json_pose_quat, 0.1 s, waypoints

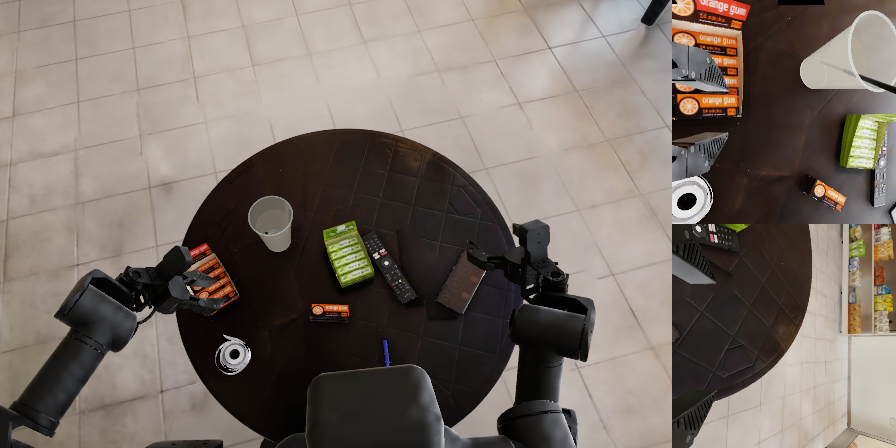R 479 -348 175, 78 20 -59, 24 -97 -2, 108. L 425 305 98, 22 -45 -87, -90 -43 0, 48. Camera 32 24 1210, 44 -2 -90, -9 -100 -2
{"right": {"position": [0.479, -0.348, 0.175], "rotation": [0.061, -0.885, -0.103, -0.451], "gripper": 0.108}, "left": {"position": [0.425, 0.305, 0.098], "rotation": [0.138, 0.817, -0.515, 0.220], "gripper": 0.048}}

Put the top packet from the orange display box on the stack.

{"left": {"position": [0.428, 0.318, 0.099], "rotation": [0.137, 0.823, -0.505, 0.219]}}
